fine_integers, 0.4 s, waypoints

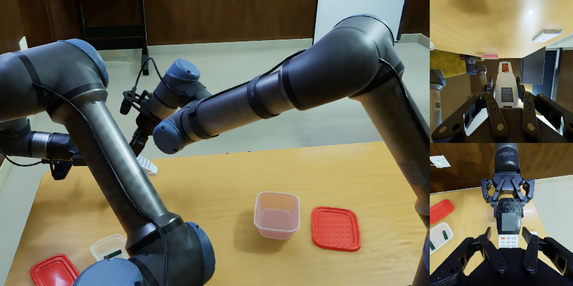R 552 298 129, 9 56 -83, 98 -17 0, 75. L 562 334 142, -17 -98 -9, 98 -17 -1, 53. Camera -482 200 775, 85 -12 -51, -14 -99 0
55206,29830,12946,-20562,-17252,-6320,7521,56222,33427,14218,14104,11883,-12905,5342

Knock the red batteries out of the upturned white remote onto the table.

55245,29882,12652,-20577,-17254,-6296,7461,56223,33427,14237,14111,11884,-12884,1403
